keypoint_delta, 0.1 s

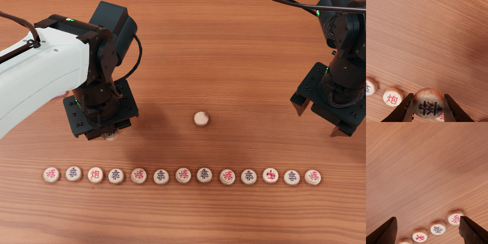R 225 623 312, 0 100 -1, 80 0 -61, 58. L -128 638 301, -1 100 3, 93 0 36, 23. Camera 707, 0 90 44, 100 0 0

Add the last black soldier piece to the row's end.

R500500500497500503504500497 L425490471467500508524501506
